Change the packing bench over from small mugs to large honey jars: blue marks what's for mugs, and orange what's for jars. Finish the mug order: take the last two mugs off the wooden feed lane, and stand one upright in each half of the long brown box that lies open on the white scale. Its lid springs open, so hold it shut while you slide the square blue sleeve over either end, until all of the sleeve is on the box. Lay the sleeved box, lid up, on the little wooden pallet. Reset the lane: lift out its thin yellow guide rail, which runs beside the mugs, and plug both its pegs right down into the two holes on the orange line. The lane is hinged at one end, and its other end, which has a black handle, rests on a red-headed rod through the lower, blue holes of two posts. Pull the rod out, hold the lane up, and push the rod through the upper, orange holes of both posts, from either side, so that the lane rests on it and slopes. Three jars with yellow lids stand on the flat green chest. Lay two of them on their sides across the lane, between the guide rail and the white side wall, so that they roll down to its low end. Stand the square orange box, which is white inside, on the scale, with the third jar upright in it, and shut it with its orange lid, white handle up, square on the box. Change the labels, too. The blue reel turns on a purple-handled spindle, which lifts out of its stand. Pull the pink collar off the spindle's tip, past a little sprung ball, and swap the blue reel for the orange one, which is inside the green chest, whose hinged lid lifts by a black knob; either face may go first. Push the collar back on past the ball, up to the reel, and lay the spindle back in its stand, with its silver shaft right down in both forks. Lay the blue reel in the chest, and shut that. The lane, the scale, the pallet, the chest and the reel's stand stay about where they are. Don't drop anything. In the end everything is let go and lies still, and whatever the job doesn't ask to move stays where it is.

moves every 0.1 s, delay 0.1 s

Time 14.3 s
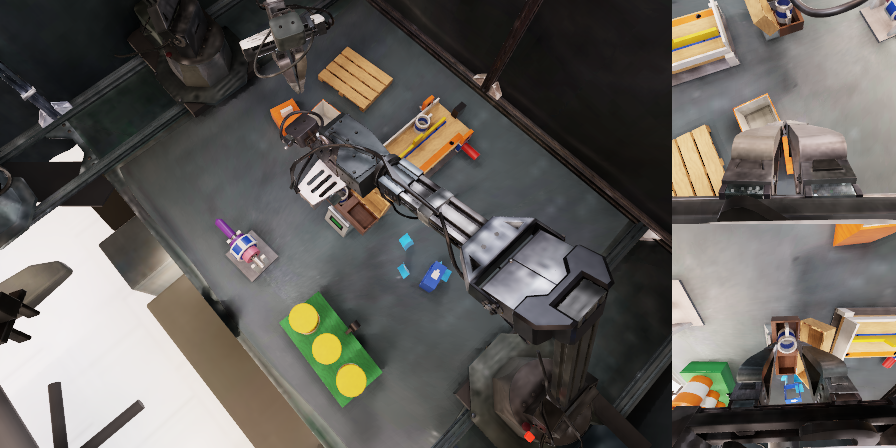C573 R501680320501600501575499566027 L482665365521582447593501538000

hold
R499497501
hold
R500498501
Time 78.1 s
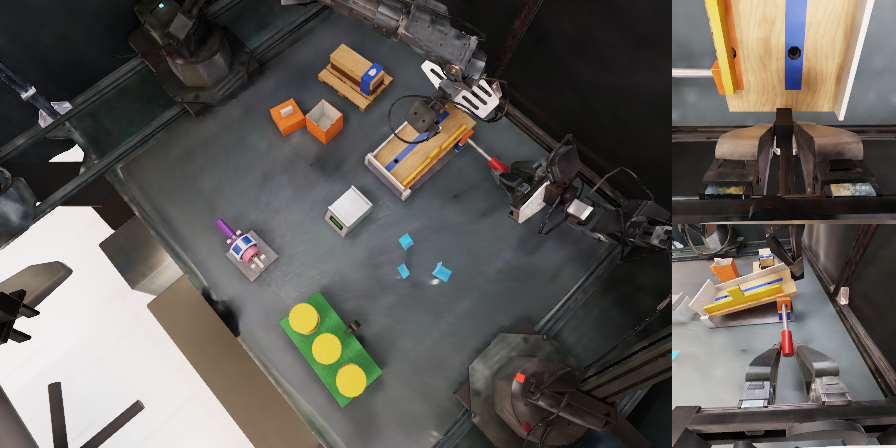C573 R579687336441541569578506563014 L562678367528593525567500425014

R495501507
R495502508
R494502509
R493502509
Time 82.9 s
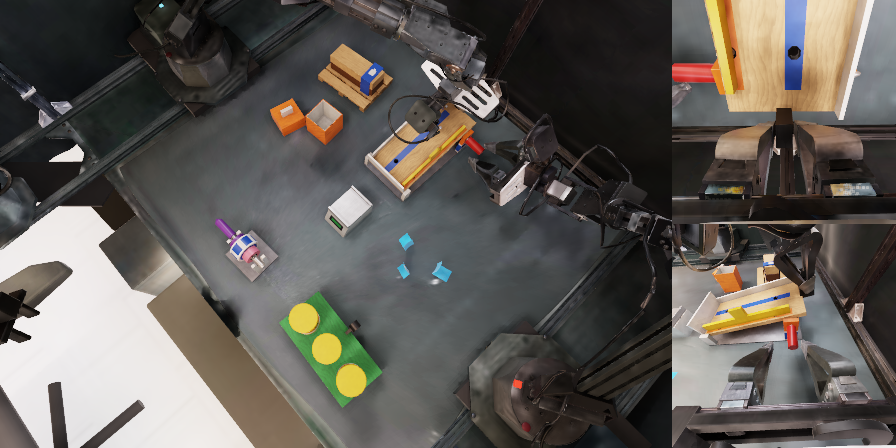C573 R571683341439542567576507565039 L562678367528593525566501425014

R468461448494488493500 L503505502
R458466445493486490500 L503507503498499502490
R454476442493484488500 L503508503498499502490
R453482440494483486500 L503508503498499502490
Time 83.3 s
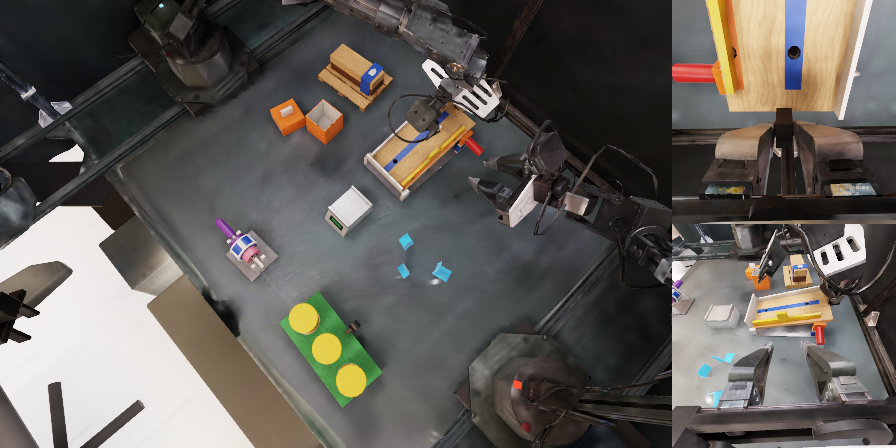C573 R561669324435552555568508573039 L562679367526593524566501425014

R454491439494482485500 L503508503
R454497439495482484500 L503507504
R471502461497488489500 L503506503
R488503482499494494500 L503505503
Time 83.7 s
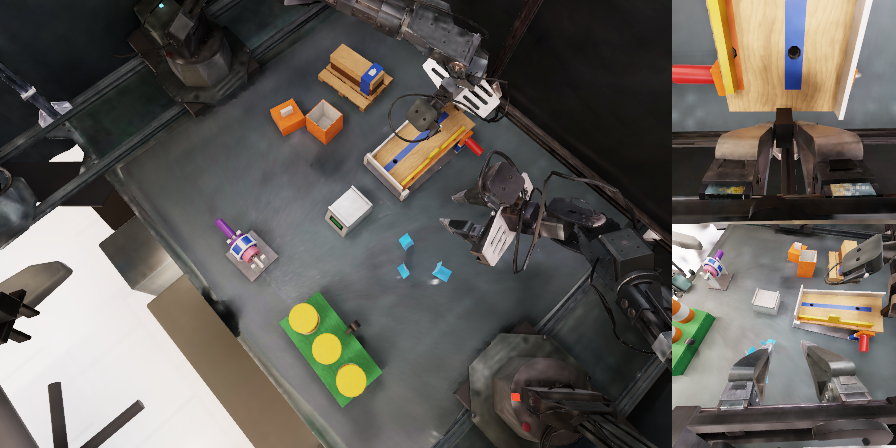C573 R544664304435566538553503585039 L562679367525594523566501425014

R501505496 L503505503
R501504499 L502504503
R501503500 L502503503
R501503501 L501502503
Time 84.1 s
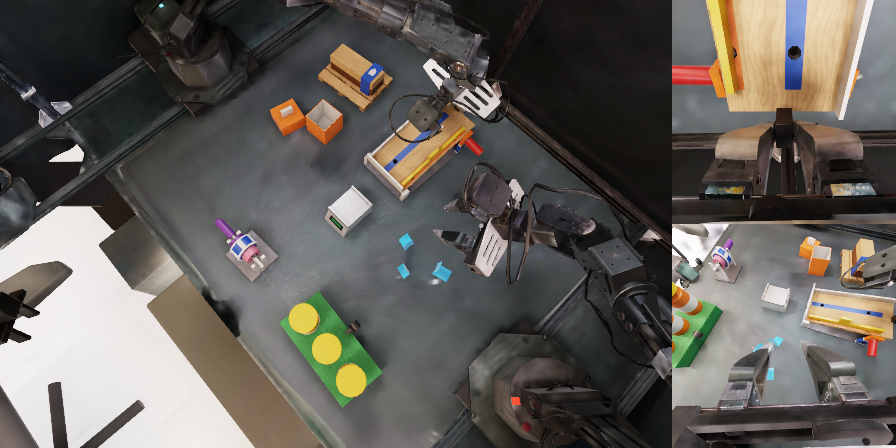C573 R543664301436569535550502587039 L563680367524594522566501425014

R500503500 L501501502
R501503500
R500502500
hold
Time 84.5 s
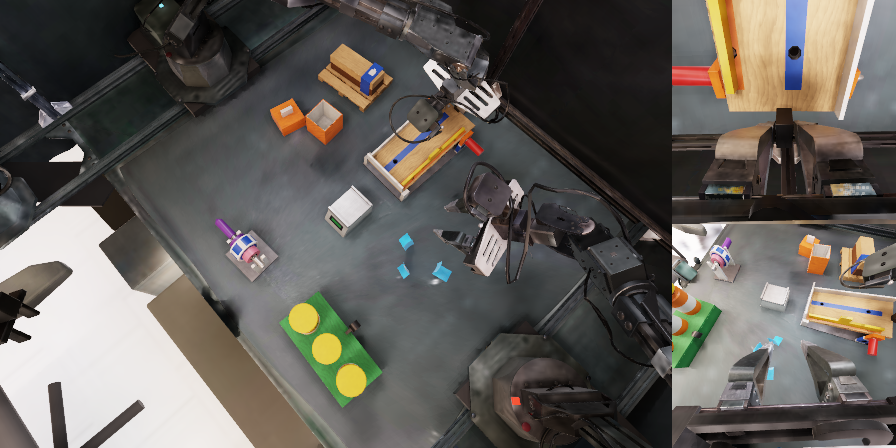C573 R543665301437569535550502586039 L563681367524594522566501425014

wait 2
L500500500500500500540
L500499501500500500540
L500499501500500500540
L500500500500500500527
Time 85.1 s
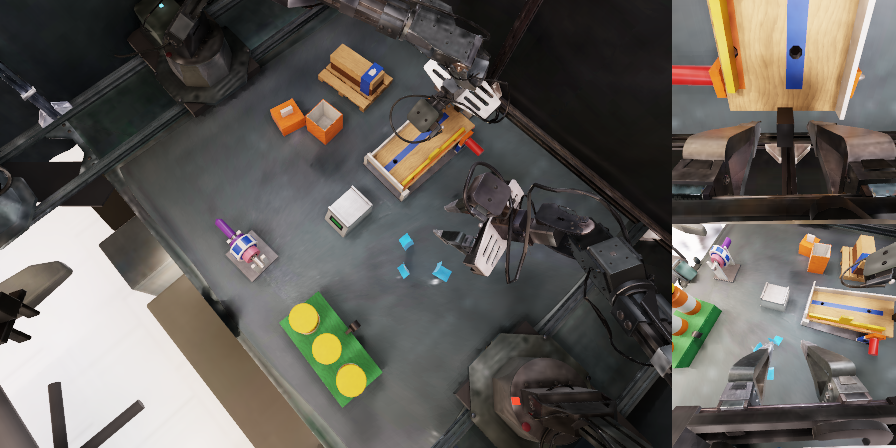C573 R543665301437569535551503586039 L563681367524594522566501425049

L499500500500500500513
L499501501500500500505
hold
hold
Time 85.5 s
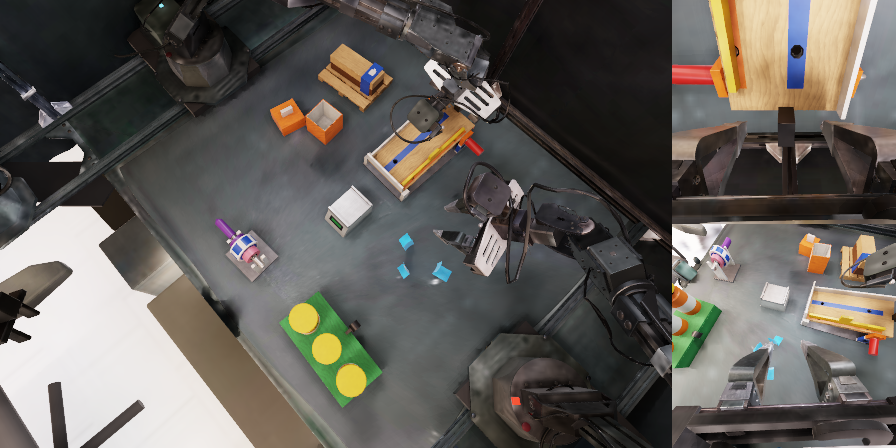C573 R543665301437569535551503586039 L563680367525594522566500425068

L498501501
L494482501499497501500
L490465500498495501500
L467466499491481499500
L448473495483468496500
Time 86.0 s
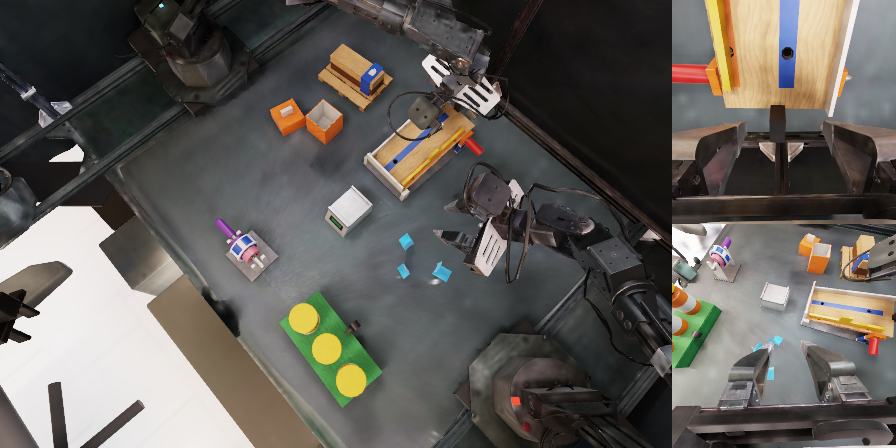C573 R543665301437569535551503586039 L560677368521595523571501429068

L433487494480460497500
L428494492480458498500
L426498490480458499500
L426499489480457499500
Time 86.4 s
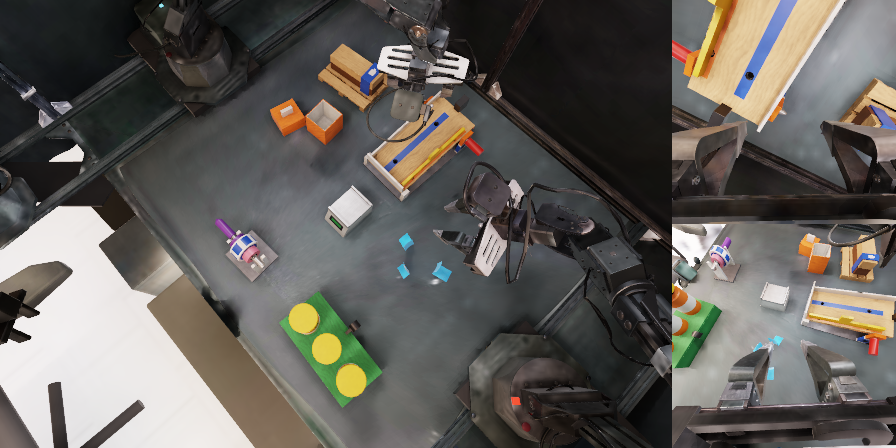C573 R543665301437569535551503586039 L538672368516598511596487476068

L427500490480457500500
L428501490480457500500
L428502491479457501500
L428503492479457502500
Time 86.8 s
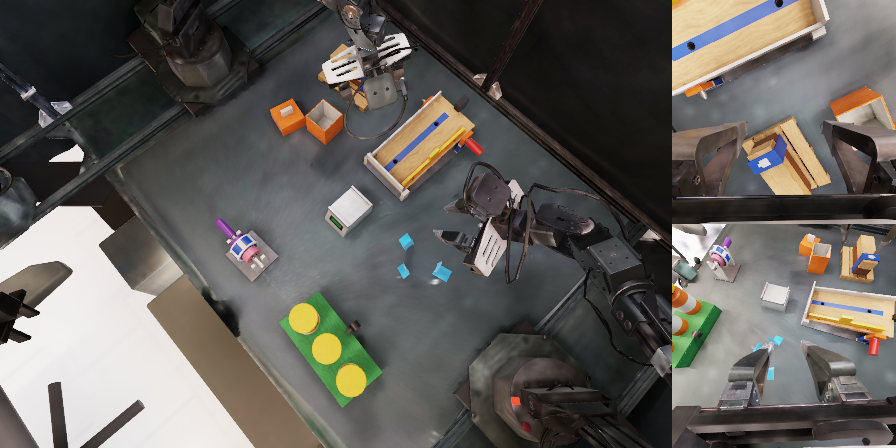C573 R543665301437569535551503586039 L513671366515599496592487537068

L443516493483467502500
L457530494488476502500
L476531495493488502500
L489525497497496501500
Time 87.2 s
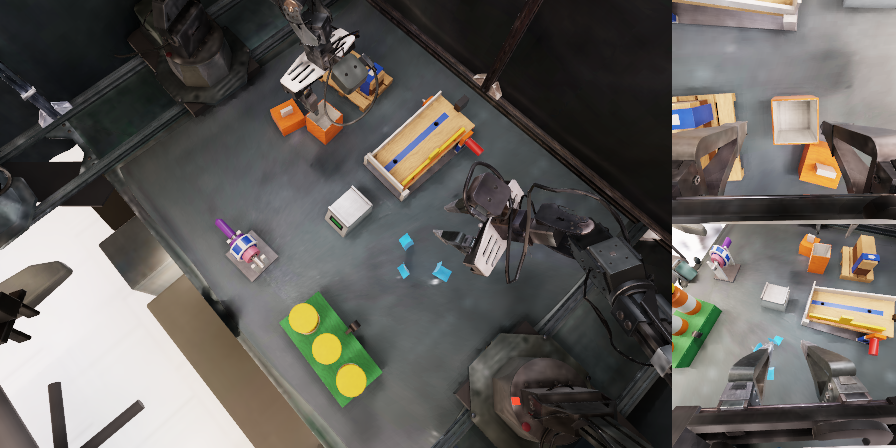C573 R543665301437569535551503586039 L495675365519597484570498572068

L495516498
L496511498
L497508498
L497508498
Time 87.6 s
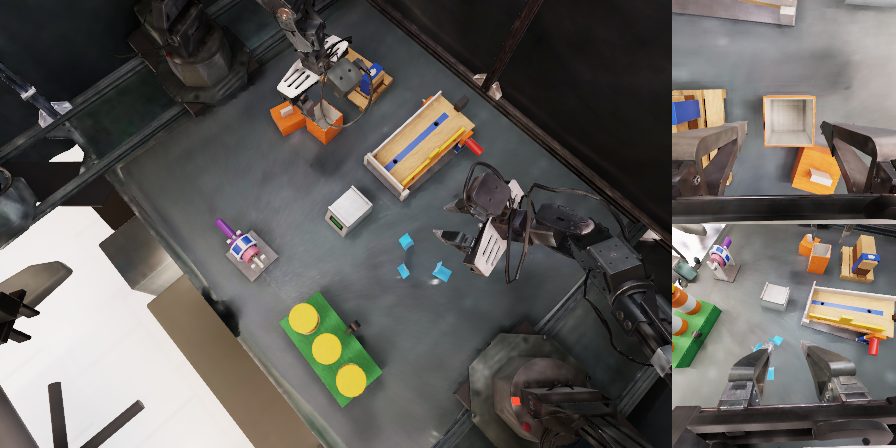C573 R543665301437569535551503586039 L493678365520596482568499573068

L496508499
L498505498
L498503498
hold
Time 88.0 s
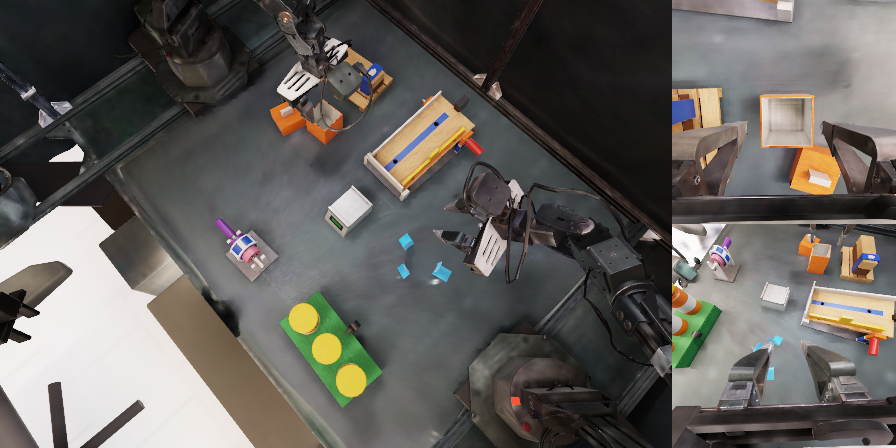C573 R543665301437569535551503586039 L493680364519597483568500573068

hold
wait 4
L500509500
L500518500
L500524500
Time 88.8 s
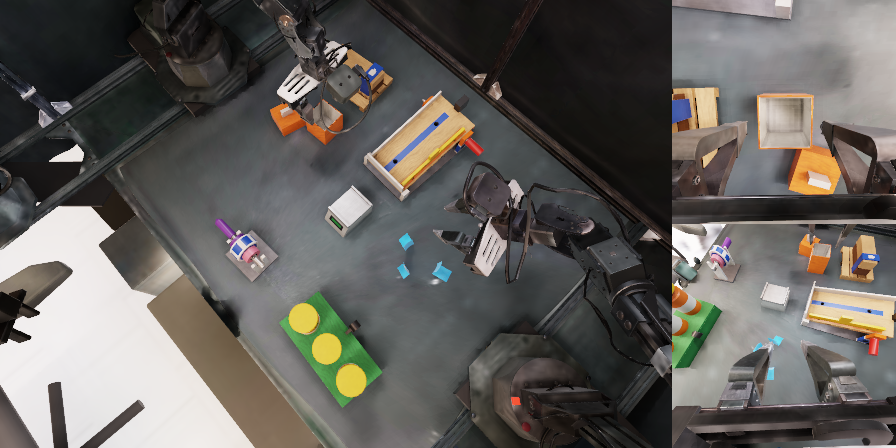C573 R543665301437569535551503586039 L492682364518597483568500573068

L500525500
L500516500
L501507500
L501502500
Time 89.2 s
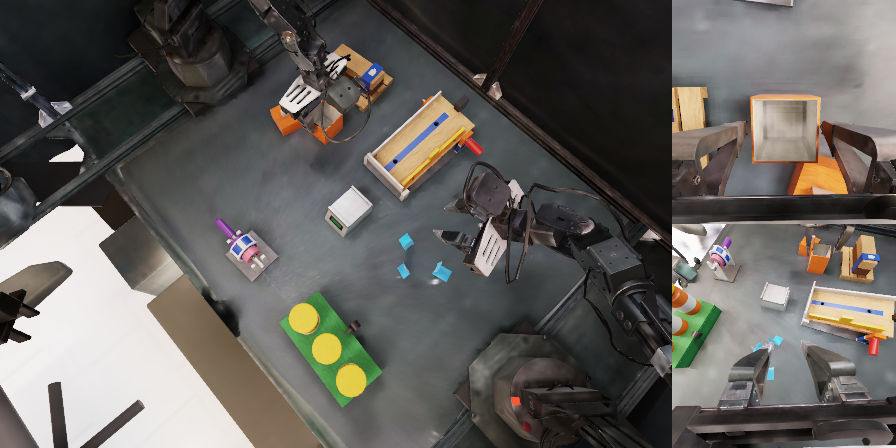C573 R543665301437569535551503586039 L492689364518597483568500574068

hold
hold
hold
L500500501500501500460
L500500501500500500460
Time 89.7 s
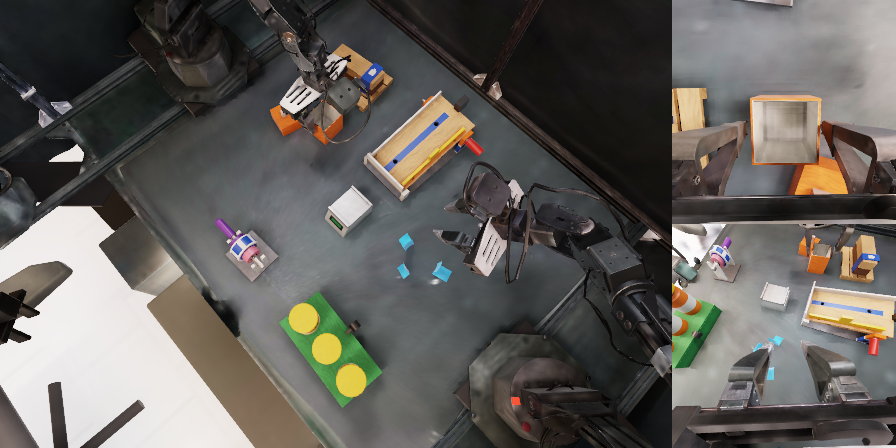C573 R543665301437569535551503586039 L493689364518597483568500573062

L500500501500500500460
L500500500500500500460
L500500501500499500460
L502482494
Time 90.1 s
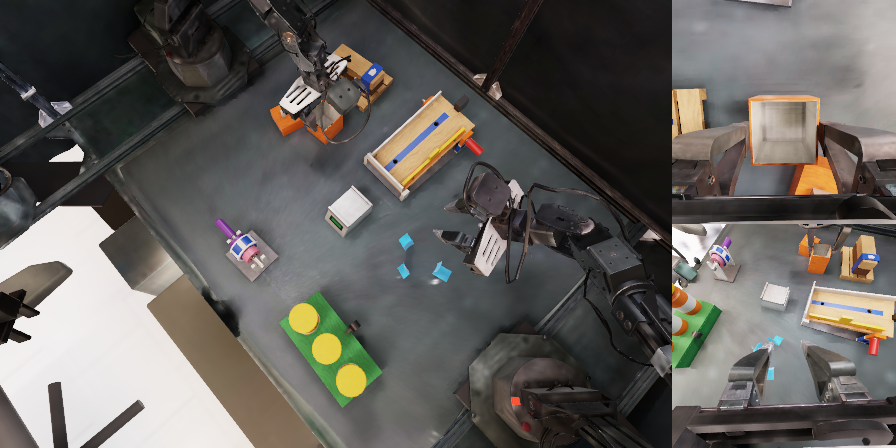C573 R543665301437569535551503586039 L493689364518597483569500573055

L504466487500500500490
L511458464500502499490
L517460447499503498490
L519467437499504498490
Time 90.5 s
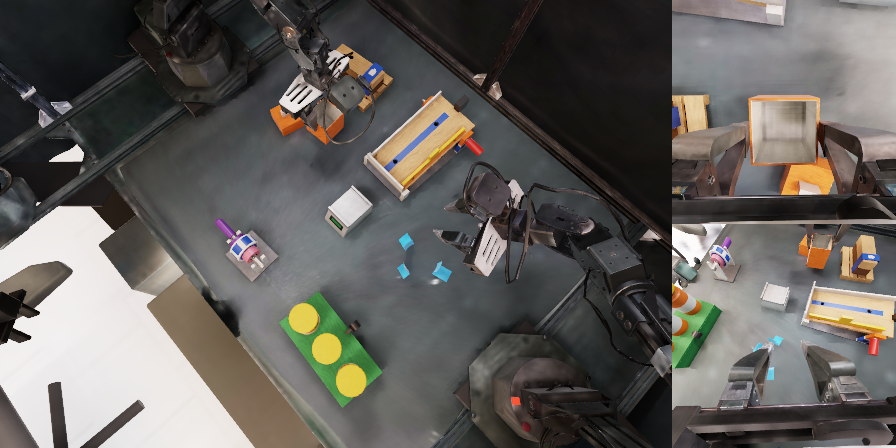C573 R543665301437569535551503586039 L494681358516597484568501574055

L520473435500504498490
L520478434500504498490
L520481432499504498490
L521485432499504499490
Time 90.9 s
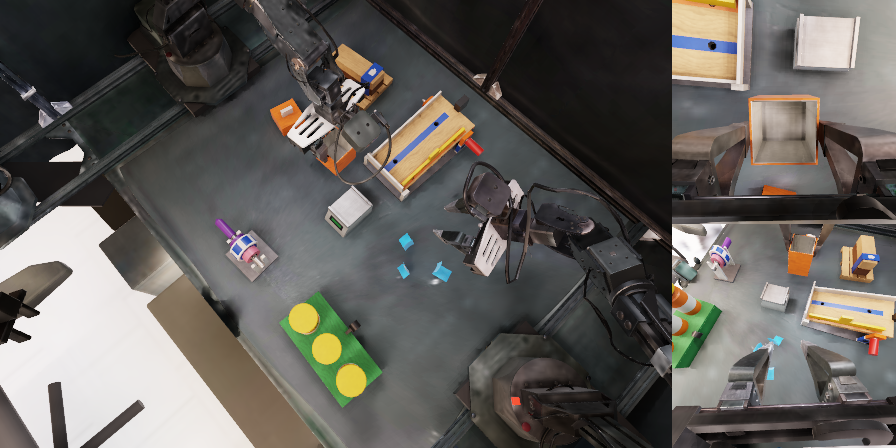C573 R543665301437569535551503586039 L499674336516597483571500571055

L521488431499504499490
L514496452499502498490
L508503473498501498490
L505504489
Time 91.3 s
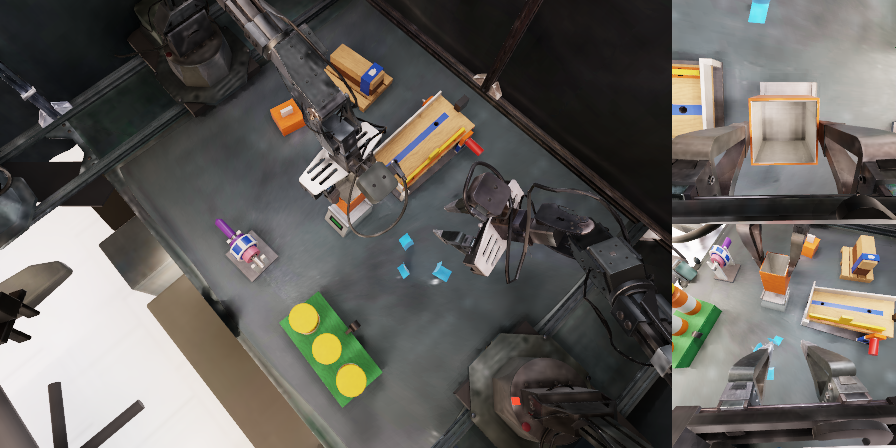C573 R543665301437569535551503586039 L504674317515598483573501568055

L506501493498500498490
L505498495
L503495496
L503493498
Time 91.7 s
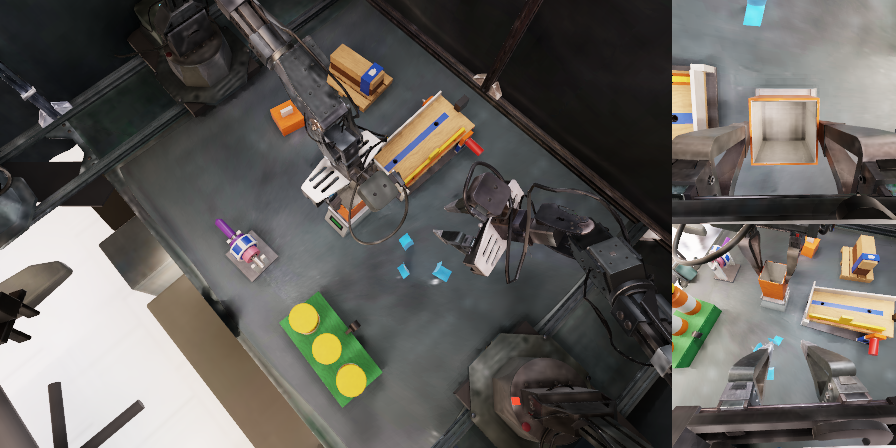C573 R543665301437569535551503586039 L504677315515597483573501568055

L503493497
L503493498
L503492497
L503493497
L503493498
L502494498
L502495499
L501496499
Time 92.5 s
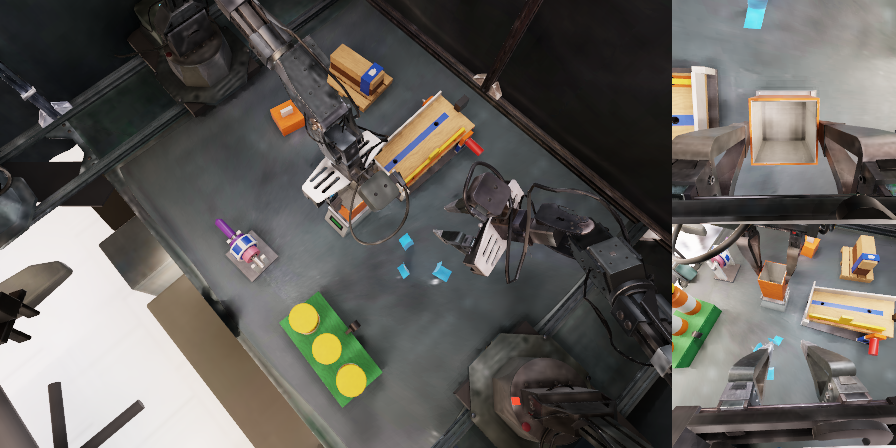C573 R543665301437569535551503586039 L505677315516597483573501568055

L501496499
L500497499
L500498500
hold
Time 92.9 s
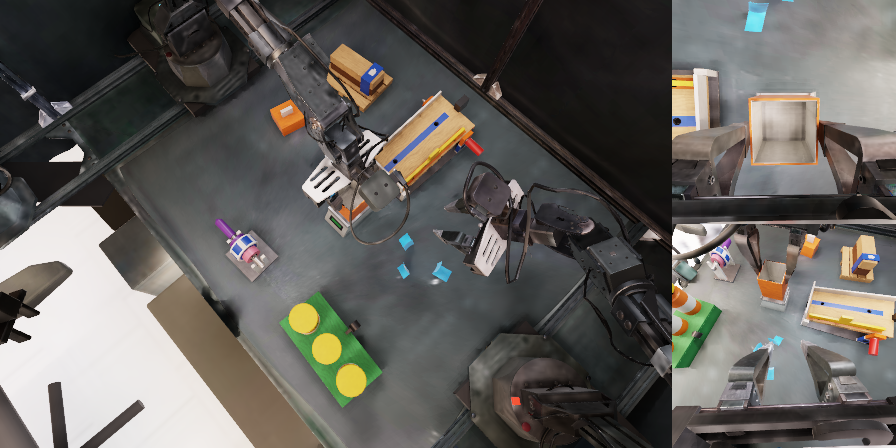C573 R543665301437569535551503586039 L505676315516597482573501568055

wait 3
L500502500
hold
L499502498
L499502499
L499502498
L499503498
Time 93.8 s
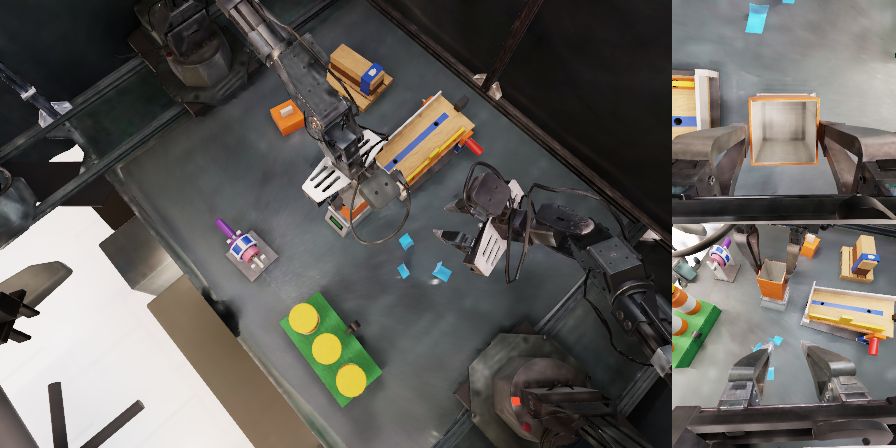C573 R543665301437569535551503586039 L505675314517597482573501568055

L499503498
L499505499
L500505499
L499507499
L498510499
L498513500
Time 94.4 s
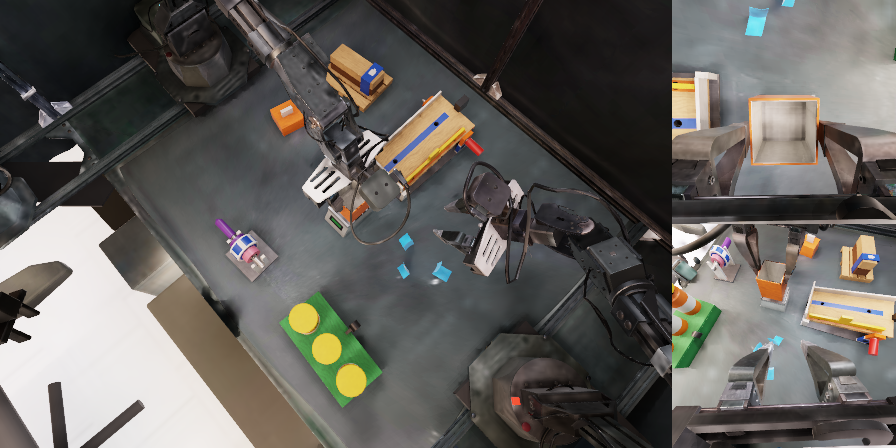C573 R543665301437569535551503586039 L506675314517597481573501568055

L497514500
L496514501
L496514503503501502490
L496513503503501502490
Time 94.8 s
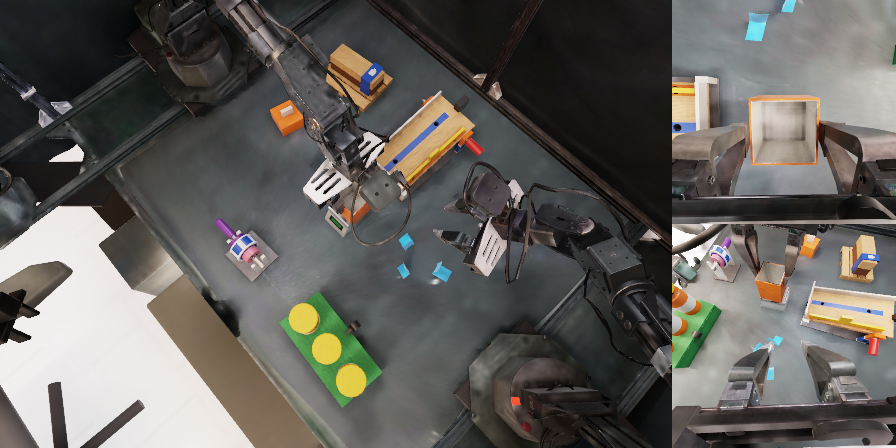C573 R543665301437569535551503586039 L506675313518596480573500568055

L496513503503501502490
L495512502
L496512502
L496509502
